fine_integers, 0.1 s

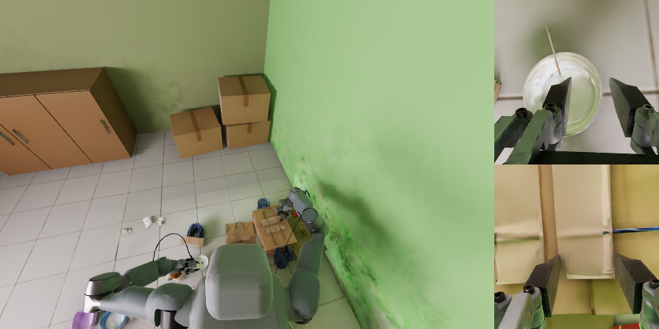R 578 -309 188, -7 23 -97, 97 23 -2, 47. L 282 276 106, 19 -55 -82, -98 -16 -12, 34. Camera -73 -1 1545, 66 -4 -75, -4 -100 3
57755,-30871,18808,-18222,-22981,-1999,4694,28238,27591,10649,20547,-18102,7617,3442

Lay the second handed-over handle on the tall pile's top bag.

57794,-31201,18119,-18248,-22961,-1979,3672,27565,28117,10168,20594,-18079,7598,3396
